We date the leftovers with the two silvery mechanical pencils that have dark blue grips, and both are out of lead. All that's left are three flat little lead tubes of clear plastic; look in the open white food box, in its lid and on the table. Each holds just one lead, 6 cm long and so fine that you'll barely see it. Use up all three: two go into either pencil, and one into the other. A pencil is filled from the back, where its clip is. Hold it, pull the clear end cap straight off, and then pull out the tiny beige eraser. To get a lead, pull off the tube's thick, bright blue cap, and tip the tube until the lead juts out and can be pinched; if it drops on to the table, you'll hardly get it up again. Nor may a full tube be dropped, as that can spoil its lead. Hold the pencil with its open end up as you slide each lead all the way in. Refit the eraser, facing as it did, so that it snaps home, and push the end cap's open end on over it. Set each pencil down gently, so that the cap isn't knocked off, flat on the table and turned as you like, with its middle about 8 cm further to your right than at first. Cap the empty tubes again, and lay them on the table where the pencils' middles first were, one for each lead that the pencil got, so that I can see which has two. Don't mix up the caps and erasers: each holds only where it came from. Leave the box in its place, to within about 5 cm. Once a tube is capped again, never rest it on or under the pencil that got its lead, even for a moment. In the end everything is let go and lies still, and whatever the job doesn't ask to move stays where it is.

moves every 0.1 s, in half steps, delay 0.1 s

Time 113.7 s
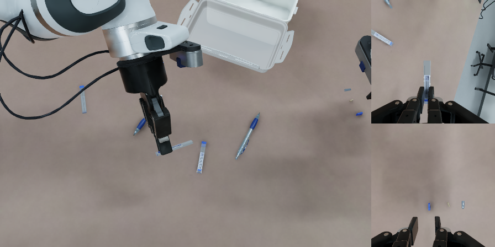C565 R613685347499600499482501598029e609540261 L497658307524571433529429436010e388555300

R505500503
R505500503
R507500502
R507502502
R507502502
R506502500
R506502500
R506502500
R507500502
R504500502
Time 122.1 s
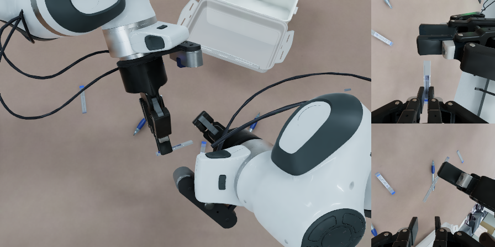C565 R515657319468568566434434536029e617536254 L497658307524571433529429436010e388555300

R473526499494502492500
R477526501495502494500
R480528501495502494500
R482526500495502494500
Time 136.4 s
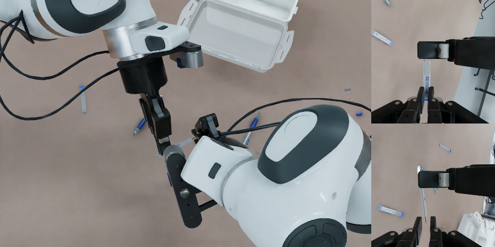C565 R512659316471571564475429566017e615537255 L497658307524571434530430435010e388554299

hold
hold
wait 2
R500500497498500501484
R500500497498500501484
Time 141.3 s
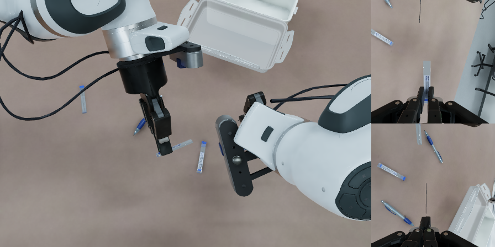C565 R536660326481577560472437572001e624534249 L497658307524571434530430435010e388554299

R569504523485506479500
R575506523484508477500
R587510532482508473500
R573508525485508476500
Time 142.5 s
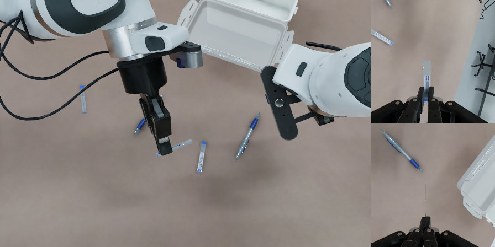C565 R566661340509588547467458585001e629533248 L497658307524571434530430435010e388554299

R496504493494500492500 L455528543521478516500
R496502493494500492500 L438538557531470524500
R495502494493500495500 L441534545529476522500
R495504497495500497500 L431536548533476527500
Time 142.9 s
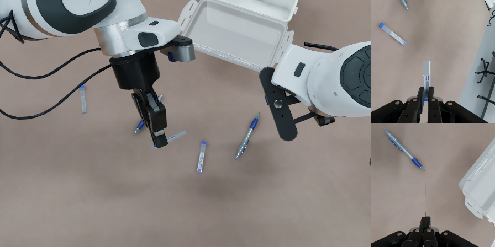C565 R566661340511588545466460585001e629533247 L494661313527575440538434435010e387552297

R497506500 L427538553536472530500
R498508501 L439534546532476525500
R498508501 L433536551533474527500
R498508501 L429538555536474527500
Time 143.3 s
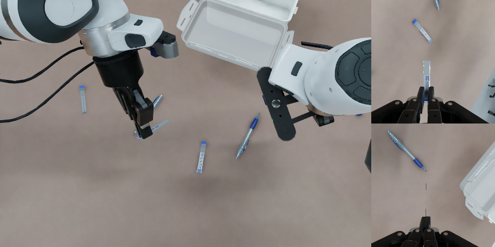C565 R566661339512589544466462586001e629533247 L486665319525584452552446434010e386547291

R497508503 L441532547531478524500
R497508503 L437532550535476526500
R497506503 L434532555536472527500
R497504503 L446526545532478523500
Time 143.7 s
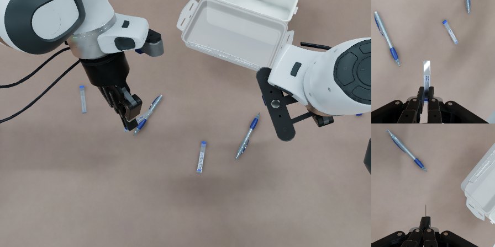C565 R566661339512589544466462586001e628533248 L478670326521591464564460435010e386544287

L441526547533476524500
L436528554535474526500
L446522545531478521500
L443522548532476523500
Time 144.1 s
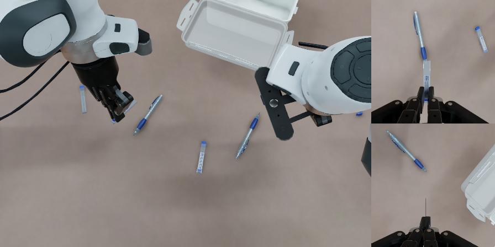C565 R565662339512589543466463586001e628534249 L470675333513597478575476439010e387543284

L440524553533474524500
L451518544530478520500
L460536536526482515500
L469548529523486512500
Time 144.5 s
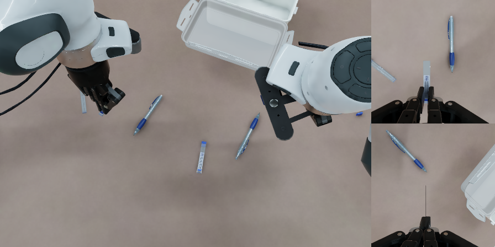C565 R565662339512589543466463586001e628534249 L463680340505599491584491446010e388543283

L477548522519488510500
L491556511512492505500
L502558506508496501500
L507558505507498499500
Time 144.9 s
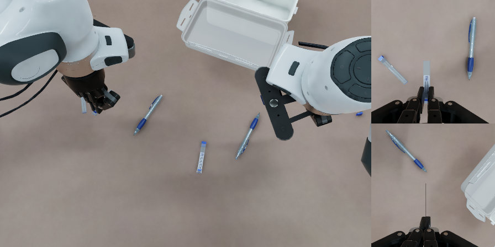C565 R565662339512589543466463586001e628534249 L458685343500600498587499450010e390544284

L508548506
L509542505
L509534505
L511530507
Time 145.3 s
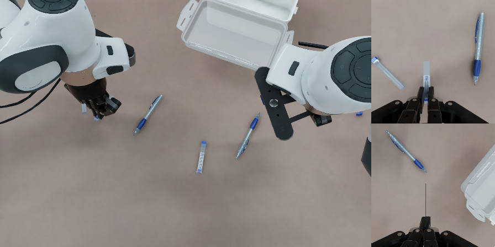C565 R565662339512589543466463586001e628534249 L458692342500600498587499451010e391546288

L511528507
L511524507
L511522507
L512522508
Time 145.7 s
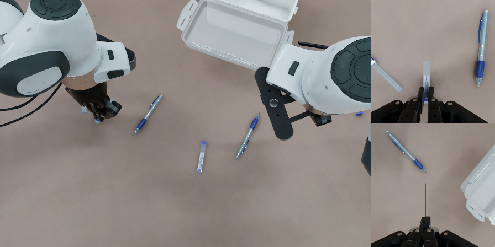C565 R565662339512589543466463586001e628534249 L458695342500600498587499451010e392548290

L512520508
L512520508
L512516508
L513514510
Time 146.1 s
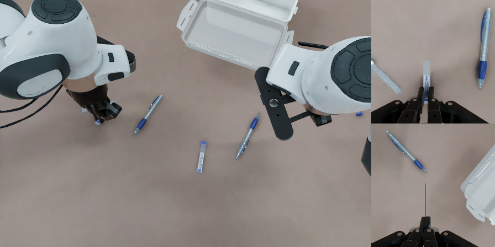C565 R565662339512589543466463586001e628534249 L457696342500600498587499451010e392548290

L513512510
L513510510
L513510510
L513510510
L512508508
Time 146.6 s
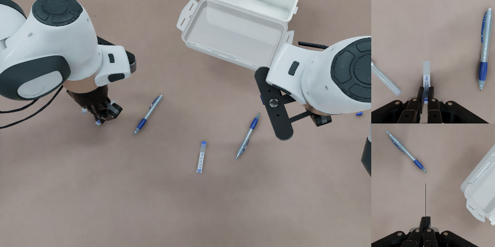C565 R565662339512589543466463586001e628534249 L458697342500600499587500451010e393549291

L508506504
L504504505
hold
hold
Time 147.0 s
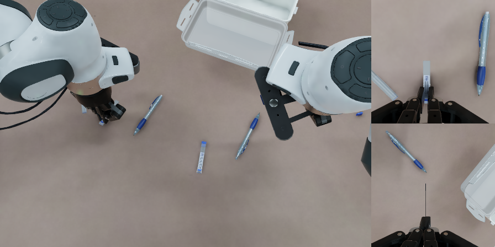C565 R565662339512589543466463586001e628534249 L459698343500600500587500451010e394550291

hold
hold
hold
hold
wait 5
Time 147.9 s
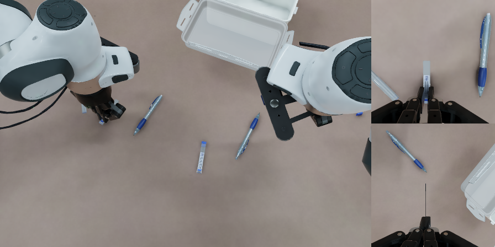C565 R565662339512589544466462586001e628534248 L459698344500600500587500451010e394550292

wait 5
L497498497500500500508
L497496497500500500508
L497472497500500500507
L497446497
L522422489
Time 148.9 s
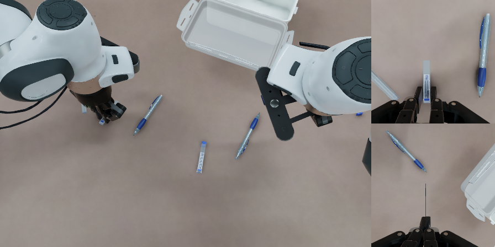C565 R565662339512589544466462586001e628534248 L460697344500600501587500451017e394549291

L544406481
L566422470497502503511
L576448470497502503511
L575474471496500501510
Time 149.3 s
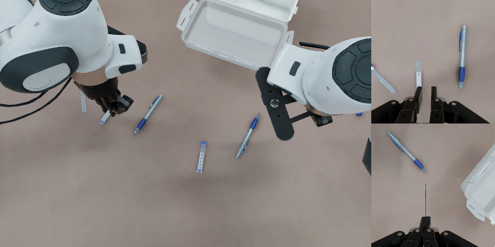C565 R565662339512589544466462586001e628534248 L466687343501600502587501450023e393546286

L566492473494498502500
L553502479493496501500
L542514485493496501500
L536524490493496501500
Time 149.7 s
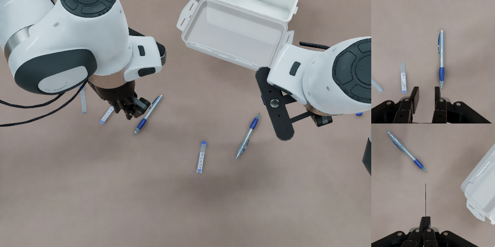C565 R565662339512589544466462586001e628534248 L474683339500600503586501449028e395546285

L530530493493496501500
L529530494494496502500
L526530497494498502500
L524528498
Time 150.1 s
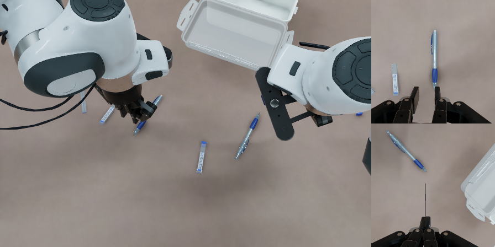C565 R565662339512589544466462586001e628534248 L477685338501600501587500450028e397547286

L523528499
L520524502
L515518503
L512514505
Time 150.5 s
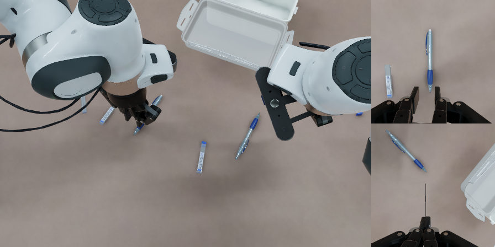C565 R565662339512589544466462586001e628534248 L479688337501600500586499450028e398549288

L509512505
L509510505
L508510504
L508510504
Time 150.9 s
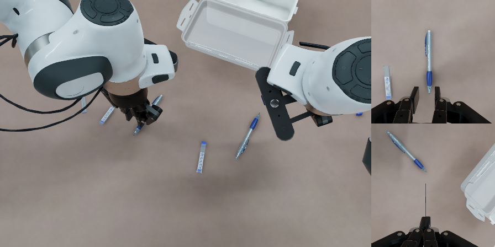C565 R565662339512589544466462586001e628534248 L479688337501600500587499450028e399549289

L506508500
L503504500
hold
hold
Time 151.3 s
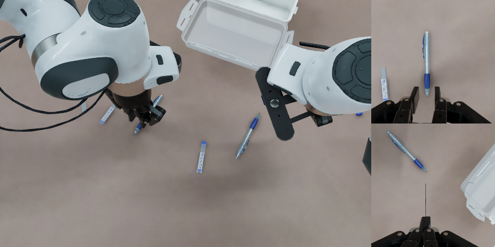C565 R565662339512589544466462586001e628534248 L480690338500600500587500450028e400551289

L496498501
L497498500
L497498500
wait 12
L506504513
L513512528
L521518540
L527524545
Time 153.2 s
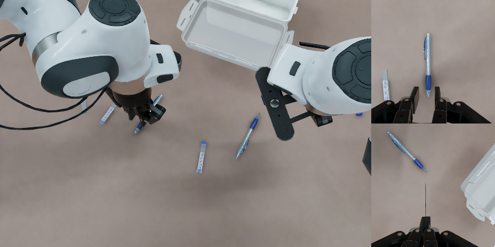C565 R565662339512589544466462586001e628534248 L480689339500600500587501450028e401551290

L532532541
L530532530
L525536521
L522536513
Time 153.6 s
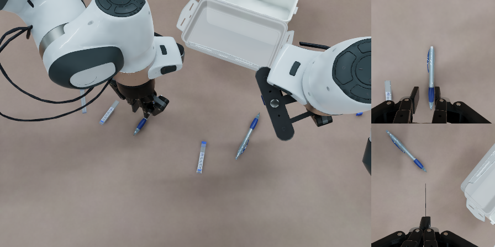C565 R565662339512589544466462586001e628534248 L482691344500600501587501451028e402554293

L518536509
L518530506
L518528506
L518526506
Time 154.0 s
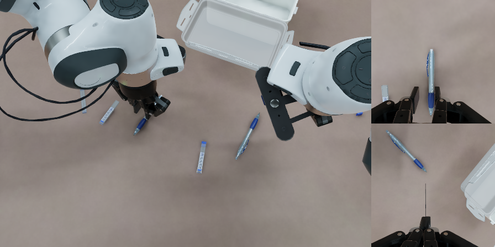C565 R565662339512589544466462586001e628534248 L482694345499600500587501451028e403556295

L516526507
L516524507
L518524506
L519522507
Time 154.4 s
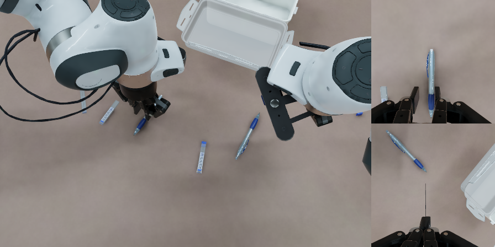C565 R565662339512589544466462586001e628534248 L482695345499600500587501451028e403557295

L521520506
L521520506
L519518507
L518518506
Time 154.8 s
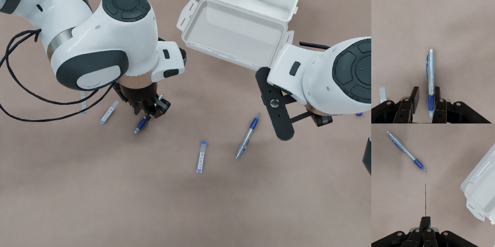C565 R565662339512589544466462586001e628534248 L482696345499600500587501450028e404557296

L518516506
L514514504
L507508502
hold
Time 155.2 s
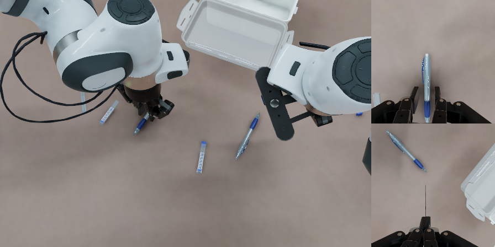C565 R565662339512589544466462586001e628534248 L484698346499600500587500450028e405559297

L498496501
L497494500
L497494500
L496494498
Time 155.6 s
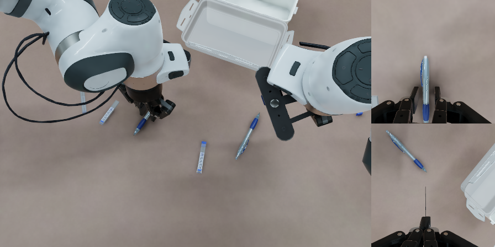C565 R565662339512589544466462586001e628534248 L485698346500600500587500450028e405560297

L496494498
L496494498
L496494498
L496494498
L496494498
L496496498
L495496497
L495498497
L493500495
L493500495
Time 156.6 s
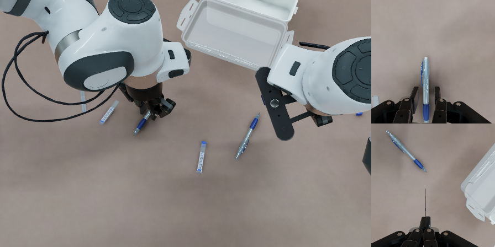C565 R565662339512589544466462586001e628534248 L485698346500600500587500450028e405559297

L493500495
L496500498
hold
hold
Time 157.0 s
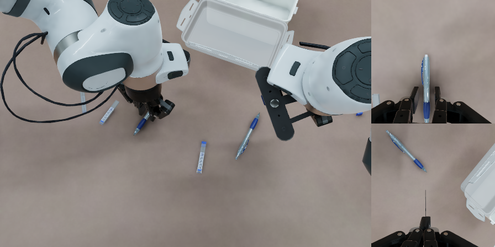C565 R565662339512589544466462586001e628534248 L485698346500600500587500450028e405559297

L500500500500500500482
L500500500500502500482
L502500499500502500479
L502500499500502500494
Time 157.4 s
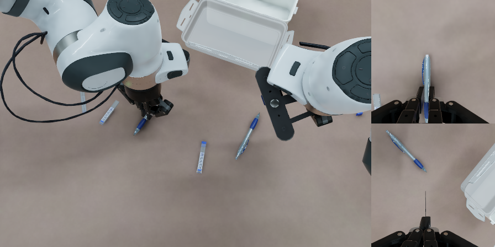C565 R565662339512589544466462586001e628534248 L484698346500600500587500450011e405559297

hold
hold
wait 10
L498476501
L498450501
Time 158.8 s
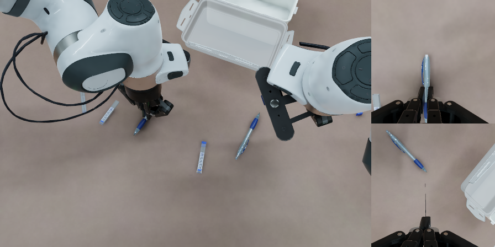C565 R565662339512589544466462586001e628534249 L485698346500600500586500450008e405559296

L502422496499502496500
L504402489498506491500
L503414485497506490500
L504436471497512481500
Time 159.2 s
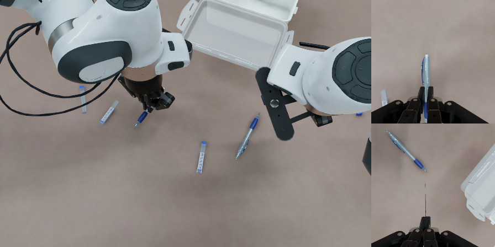C565 R565662339512589544466462586001e628534249 L486688346502600501585499447008e402555294

L509460458495520473500
L518476450493526464500
L520484449494528458500
L521486454495528457500
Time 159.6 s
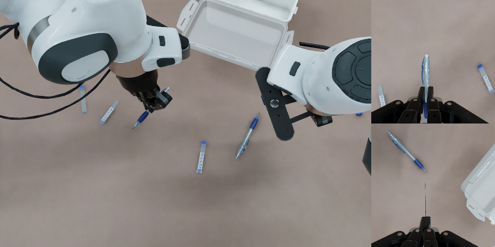C565 R565662339512589544466462586001e628534249 L488681341514599498577488437008e396549290

L524484457495528457500
L525480458496528459500
L529480460497528456500
R489486493506494495500 L535480460495528454500
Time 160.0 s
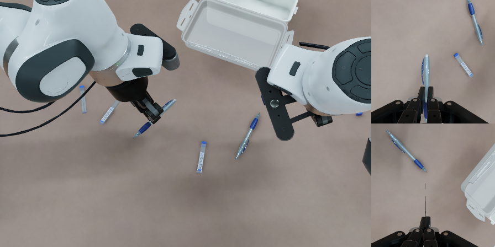C565 R565662339512589544466462586001e628534248 L490679333532595492561473425008e388548292

R477474488512490490500 L540484461494526453500
R461454478521484482500 L546484464491526452500
R451438470529482476500 L551484465490526451500
R462442474524486479500 L546484477489516459500
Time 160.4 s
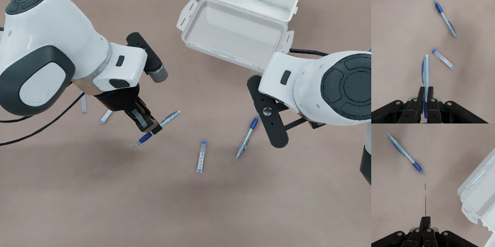C565 R561659338513586549459459582001e627534248 L492677326546588485541464416008e378551298

R461434473526484478500 L547482479489516459500
R462426474529482476500 L548480476491518458500
R476434481526486478500 L543480482492514465500
R470430473529484478500 L543478480491516461500
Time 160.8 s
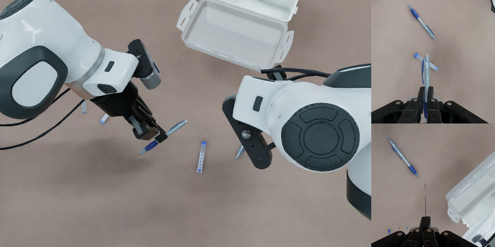C565 R553653334516578561447455572001e626534245 L495676321556579476524457413008e369559306

R466424471532482476500 L543476477491518458500
R475436477526486481500 L537476482490514464500
R467432470528486477500 L539476478491516461500
R463428471529482476500 L538474473489518459500
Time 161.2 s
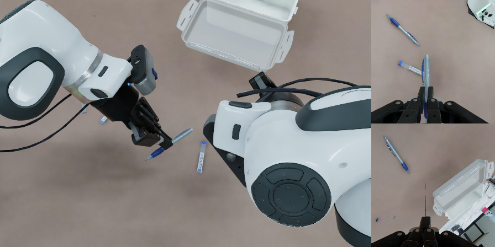C565 R546645330518567572437452561001e625534243 L498674317563571469508454412008e362569313

R471440478524486479500 L534476479490514466500
R456470472521488482500 L534474479489516465500
R449498470517492483500 L533474480489518465500
R444516471514494486500 L533474483490516466500
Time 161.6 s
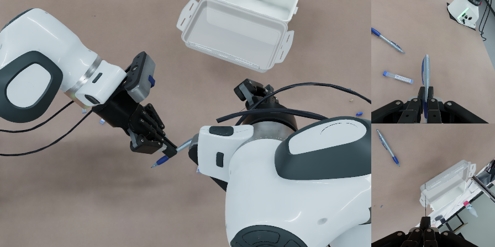C565 R540637327517556581428451549001e623534242 L501673312568562461492453412008e356579318

R447534474507496489500 L530478496488510473500
R455540483504500492500 L527482504489502481500
R467536489502502493500 L522484510490500488500
R475530492500502494500 L517486511492498491500
